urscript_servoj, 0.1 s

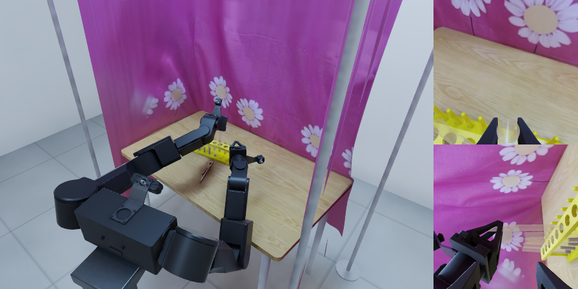R joints -40 2 10 -103 -103 -51 12, 706 -71 201, 88 48 1, 1 0 -100, 44. L joints 76 -2 -55 56 33 48 -59, 838 70 221, 88 14 -46, 15 -99 -2, 15. Torso joints 160. Base. Camera -302 -485 958, 74 37 -56, 45 -89 0
servoj([-0.7051, 0.0412, 0.1733, -1.7933, -1.8003, -0.8927, 0.2103]) # right
rq_move(144) # right
servoj([1.3316, -0.0315, -0.9582, 0.9798, 0.5688, 0.8431, -1.0226]) # left
rq_move(217) # left
set_torso([0.160])
set_base([0.000, 0.000, 0.0000])

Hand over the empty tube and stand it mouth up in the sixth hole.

rq_move(142) # right
servoj([1.3125, -0.0315, -0.9581, 0.9814, 0.5688, 0.8431, -0.9970]) # left
rq_move(255) # left
set_base([0.000, 0.000, 0.0007])
